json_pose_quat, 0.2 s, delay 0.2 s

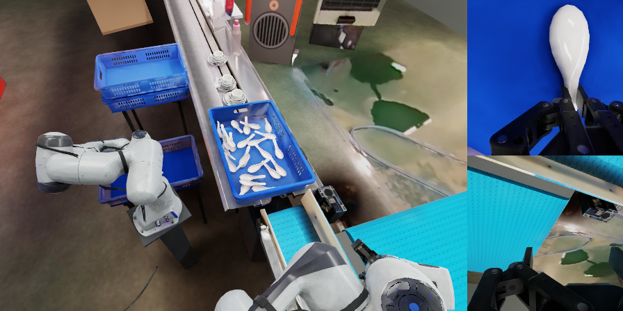R 354 -362 404, 52 0 -85, 0 100 0, 88. L 77 674 -207, 1 -1 -100, 94 34 1, 13. Camera -19 -244 1051, 35 47 -81, 80 -59 0
{"right": {"position": [0.354, -0.362, 0.404], "rotation": [0.270, -0.001, 0.963, -0.002], "gripper": 0.088}, "left": {"position": [0.077, 0.674, -0.207], "rotation": [0.009, 0.576, 0.817, -0.001], "gripper": 0.013}}

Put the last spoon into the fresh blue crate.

{"left": {"position": [0.071, 0.671, -0.137], "rotation": [0.005, 0.572, 0.820, -0.009], "gripper": 0.000}}
